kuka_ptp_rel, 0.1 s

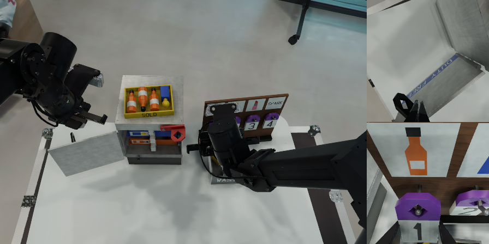R joints 34 102 43 21 24 18, 396 -116 120, 80 6 -60, 8 -100 0, 33. L joints -16 99 88 -63 0 8, 369 200 220, 21 -9 -97, -40 -92 0, 0. Camera -28 -5 780, 57 -3 -82, -4 -100 1

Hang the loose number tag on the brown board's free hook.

R: PTP_REL {A1 -0.06, A2 0.69, A3 -0.19, A4 1.96, A5 0.40, A6 -0.57}
R: GRIP(0.0)
